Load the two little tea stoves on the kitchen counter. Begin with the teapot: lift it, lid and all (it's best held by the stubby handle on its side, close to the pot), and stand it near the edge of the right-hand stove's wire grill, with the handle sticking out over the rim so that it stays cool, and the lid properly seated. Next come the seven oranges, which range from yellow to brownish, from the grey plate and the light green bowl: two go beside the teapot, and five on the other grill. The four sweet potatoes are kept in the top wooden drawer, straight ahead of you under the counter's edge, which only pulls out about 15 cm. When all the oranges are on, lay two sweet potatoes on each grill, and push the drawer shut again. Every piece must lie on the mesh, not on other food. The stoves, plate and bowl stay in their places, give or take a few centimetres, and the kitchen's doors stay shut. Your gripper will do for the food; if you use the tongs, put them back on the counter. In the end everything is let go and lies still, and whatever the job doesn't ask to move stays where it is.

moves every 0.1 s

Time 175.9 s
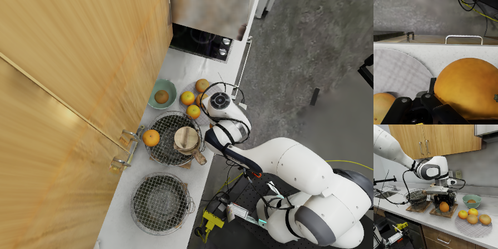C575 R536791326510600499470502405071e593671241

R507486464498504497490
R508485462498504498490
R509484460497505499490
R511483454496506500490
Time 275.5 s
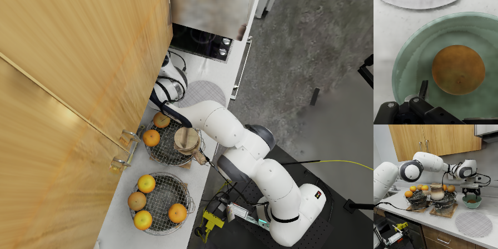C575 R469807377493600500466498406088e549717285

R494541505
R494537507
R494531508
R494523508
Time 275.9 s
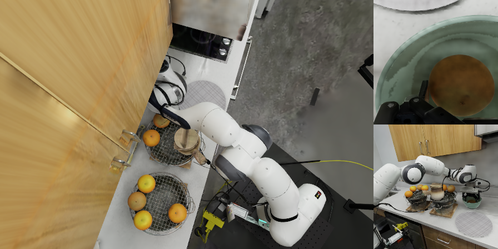C575 R469817376493600500466498406088e548721286

R494518508
R494512508
R495508508
R495506508
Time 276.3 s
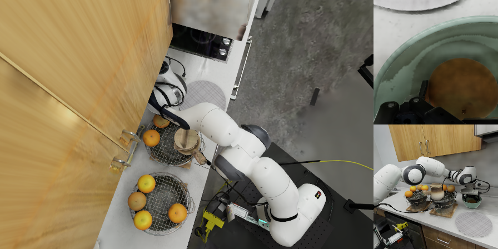C575 R469819376493600500466498406088e547722287

R495505508
R495505508
R495505508
R496506507
R496506506
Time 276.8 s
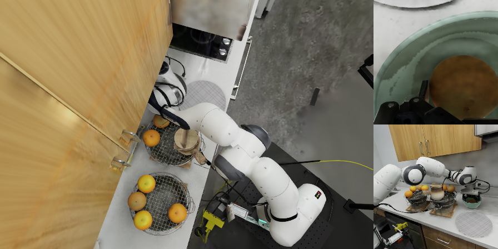C575 R468819377493600501466498406088e547722287

R497505505501500500460
R498503504501500500460
R499499503501501500460
R500496502500501500460
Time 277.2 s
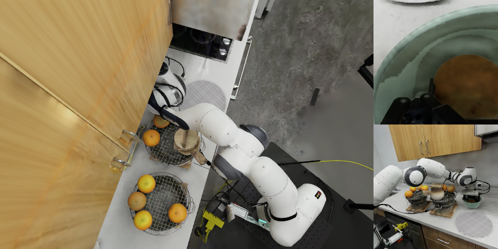C575 R467821378492600502466499406072e547724287

R501497501500500500460
R501498500500500500460
R502499499500500500460
R501499499500500500460
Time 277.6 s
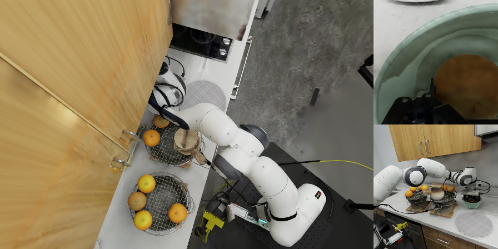C575 R467821379492600503466500406070e547724287

R501499499
R501499498
R501499498
R501499498
R501485498
R502472498
R507459498502501503490
R513450496504501505490
R525446490508503510490
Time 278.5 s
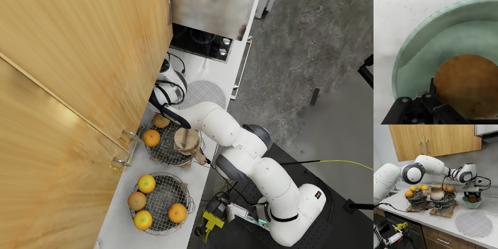C575 R467811381488599508465503406070e549718285

R535445483511505514490
R542442468512505515490
R547441452511505515490
R545466447504504509490
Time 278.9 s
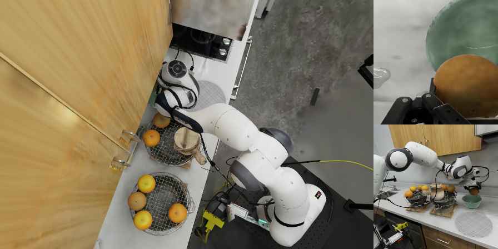C575 R470789383473593526459514410070e558698276

R545476436501504505490
R538472437501504504490
R527454440503504505490
R523440440503503504490
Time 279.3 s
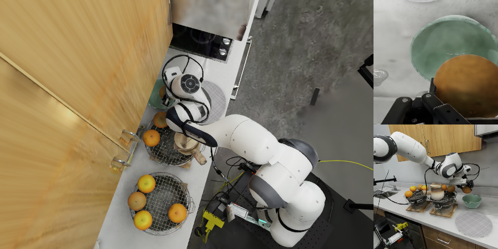C575 R477780367470591529456514411070e568684264

R521435439502503502490
R520436439502502501490
R520442437
R519446435
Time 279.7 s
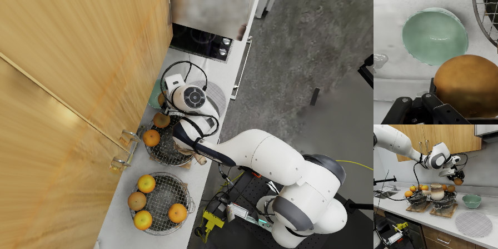C575 R477760351468589533455517412070e580675250

R517451433497500497490
R515453432496500497490
R512461437496499497490
R511469444496499497490
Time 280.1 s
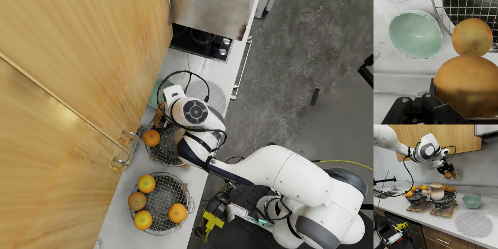C575 R477745333469590531457516411070e591671240

R511476449496499496490
R511486464497499497490
R509489464497499497490
R508490461496498497490
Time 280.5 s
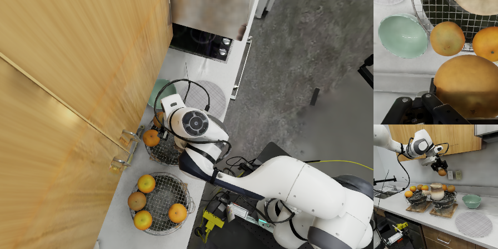C575 R477739321469591529459515410070e596671235

R507489454496498496490
R507490462496498497490
R507492459496498497490
R508495457496497497490
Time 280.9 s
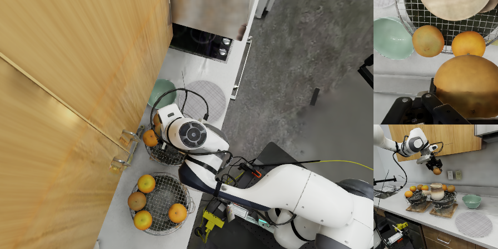C575 R477736310471592526462514408070e599671232

R507497451495496497490
R507498459495497497490
R507500457495497498490
R507503455494496498490
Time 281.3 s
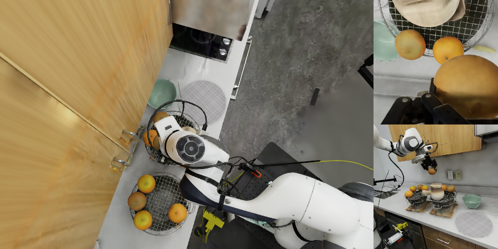C575 R476735299472593524466514407070e602671230

R506505449493496497490
R506504457493497498490
R505506455493496498490
R505508454492496498490
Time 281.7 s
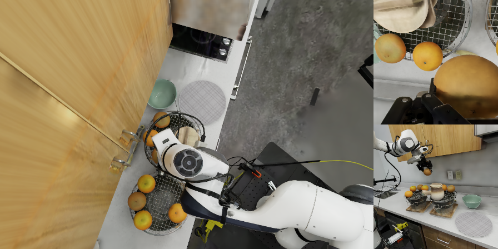C575 R475736289473594521470512405070e604671228

R505510448492495497490
R505508457493496498490
R505510456493496497490
R506512455492496497490
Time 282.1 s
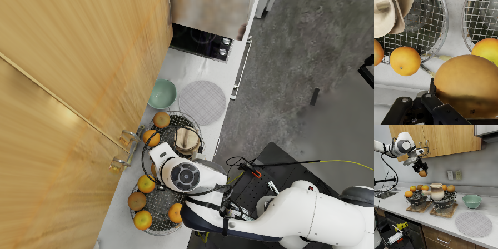C575 R474739276474595516476510403070e605671227

R506514450491495497490
R506511458492496497490
R506512458493496497490
R506514456493496496490
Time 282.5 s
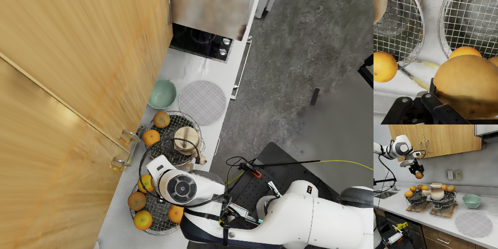C575 R473743266475596512481507402070e605671227

R505517451492495496490
R505514459492496496490
R504515459492496496490
R504517458492496495490
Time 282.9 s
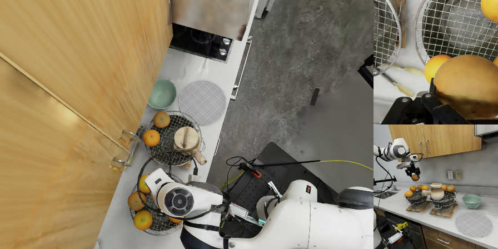C575 R473748254478597507486504401070e605671226

R502521453492496495490
R502517461493497495490
R501519461493497495490
R501521460493496494490
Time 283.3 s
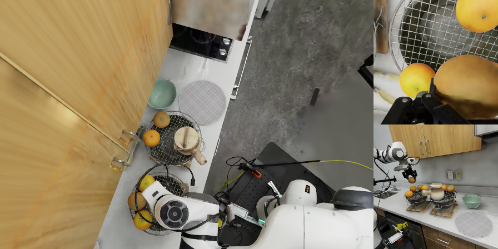C575 R473753243481598504491502400070e603671226

R500524455492496494490
R501520463493497494490
R500523463493497494490
R500525463493497494490
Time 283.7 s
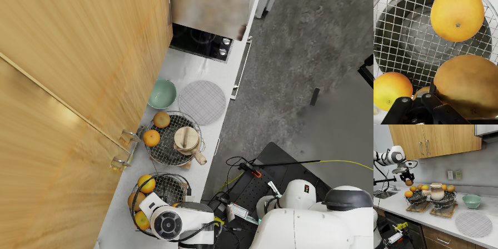C575 R472760233486599500495499400070e599671227

R499526462493497494490
R498531464493498494490
R497531470494498495490
R496528476494499497490
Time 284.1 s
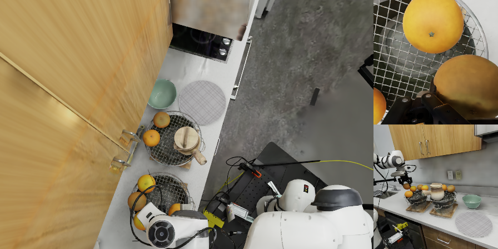C575 R473767226491600498499498400070e595671227

R496526483494500498490
R497523489495501499490
R498520492496501500490
R499516492496501500490
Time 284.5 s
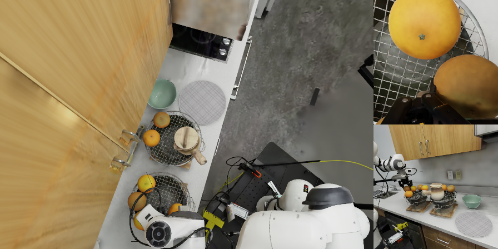C575 R472775223493600496500496400070e590671228

R499511493496501501490
R499509493496501501490
R500508493496502501490
R500509493496501500490
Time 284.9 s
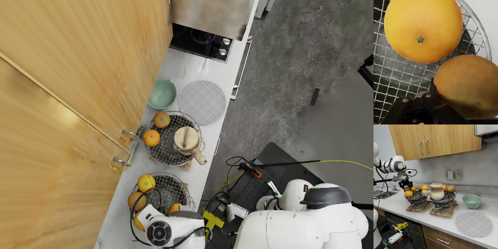C575 R472778223493600496500496400070e589671229

R500510493496501500490
R499510493496501500490
R499508493497501500490
R499505493497501500490
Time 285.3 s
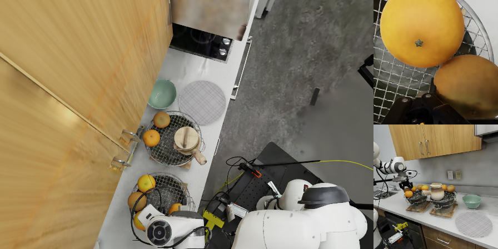C575 R472780223494600495500495400070e588671229

R499503494497501501490
R499501495497502501490
R500501495497502501490
R500501495497502500490
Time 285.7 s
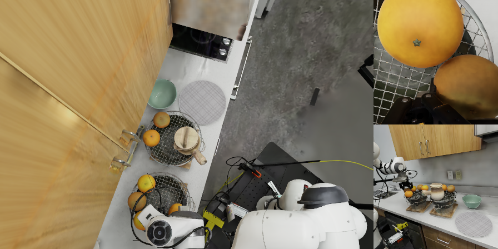C575 R472781223493600495500495400070e588672229

R500501495497501500490
R500500496
R500500498
hold
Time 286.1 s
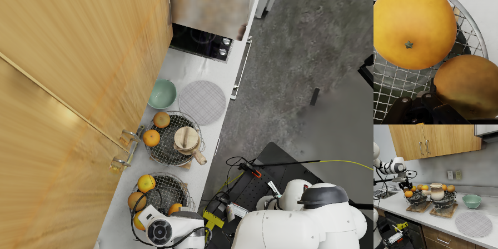C575 R472781221493600493498493400070e588672229

hold
hold
hold
hold
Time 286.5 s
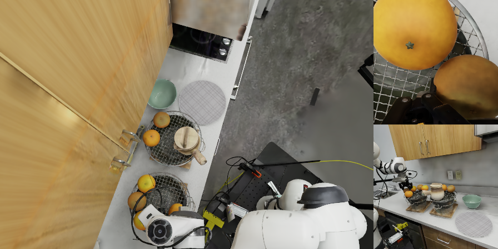C575 R472781222493599493498493400070e588672229

hold
R500500500500499500519
R500500500500499500519
R500500500500500500519
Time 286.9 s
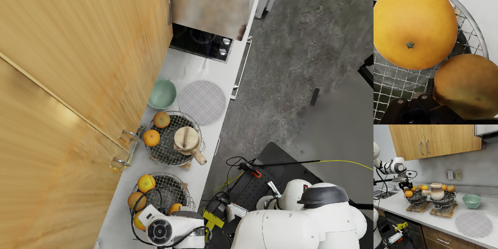C575 R472781222493599493499493400081e588672229

R500500500500500500512
hold
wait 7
R501488501
R501475502
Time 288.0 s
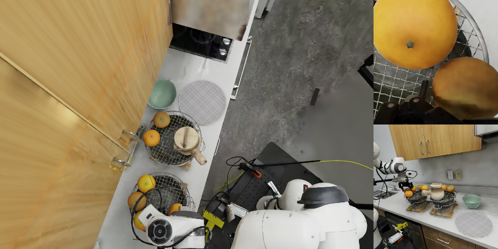C575 R471780222492599493499493400088e588671229

R504465506
R509457510
R518458520498500498500
R524462528498500497500
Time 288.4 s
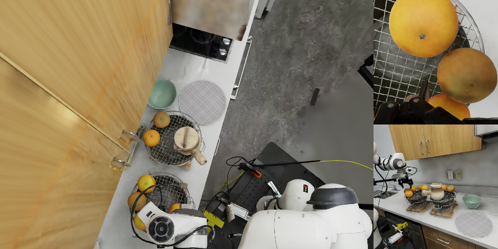C575 R473771225491599492499492400088e593671228

R523473525498500497500
R525478528498500497500
R529481530497500497500
R533481535497501496500
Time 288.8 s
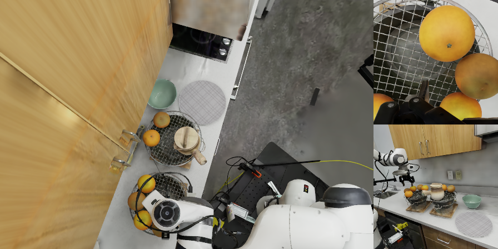C575 R478764233492599489498489401088e600671228

R528485527498501497500
R530485528498501497500
R532485528498500497500
R536484533497500497500
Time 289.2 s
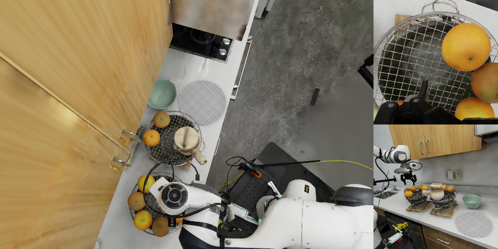C575 R484760241493599487497486401088e605671228

R530487527497501497500
R531487529497501497500
R532488530497501497500
R535488534497501497500
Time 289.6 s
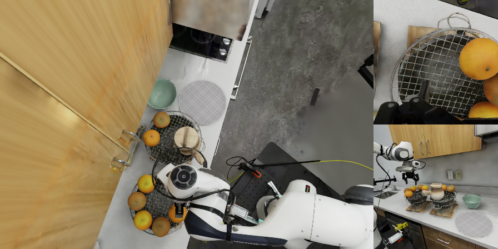C575 R491757250494598483496483402088e609671228

R529490527497501497500
R530490528497501497487
R532491529497501497487
R535491534496501497490
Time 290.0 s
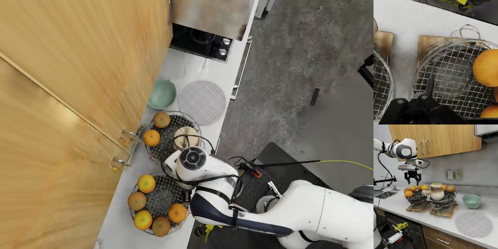C575 R498754259494598480495480402076e613672228

R530492527497501498500
R531494529497501498492
R532495530497501497491
R535496535496501497492
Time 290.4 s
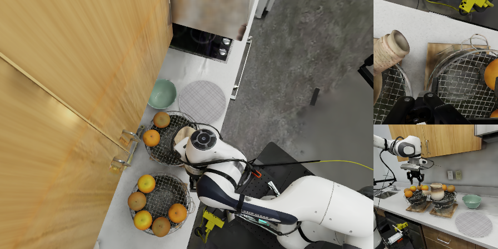C575 R505753268494597476494475403067e615672228

R530497528497501497500
R530500530497501497491
R531502531497501497491
R534505536496501497492
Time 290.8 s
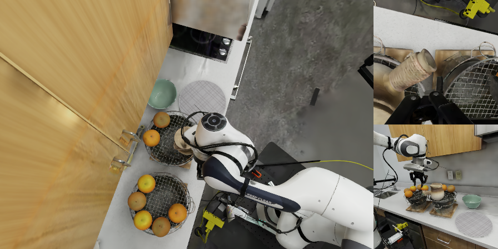C575 R512753277493596472493471405057e616672229

R529505530497501497500
R529510531497501497491
R529515531497501497491
R531520534496501496491
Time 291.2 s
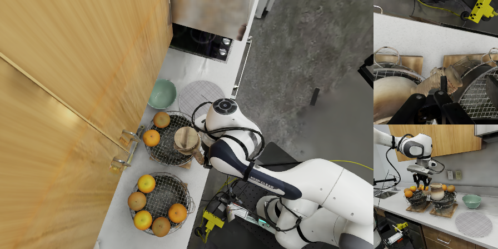C575 R519756286490594468491467406049e615672230

R527517528497500496500
R526521527497501497491
R525524527497501497491
R527529530497502498493
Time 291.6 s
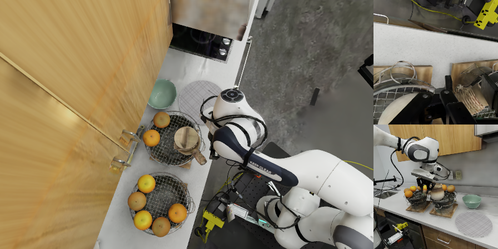C575 R526762293490593463490463408039e613672232

R521524525498501499500
R520527525498502500492
R518530524498502500491
R519535526497503501491
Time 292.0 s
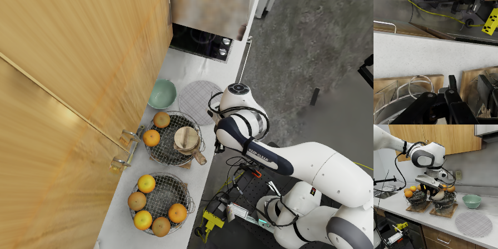C575 R532770299489591461489460409030e610671235

R515529521498502501500
R516531521498503501491
R516533521498503502491
R518537523497503502493
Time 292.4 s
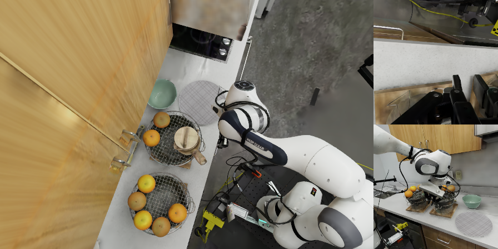C575 R536779304485590459488457410021e606671239

R515530519498503501500
R516532519498503502491
R515534520499503502491
R518538521498503503493
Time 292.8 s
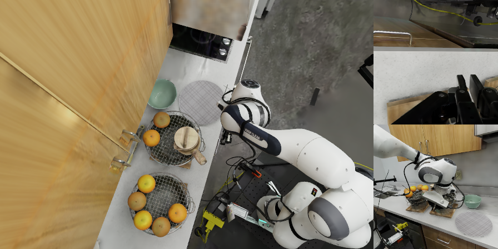C575 R541789309481588457487455412012e602671244

R515531517499502502500
R515534518499503502491
R514536518499503503491
R516541520499503504491
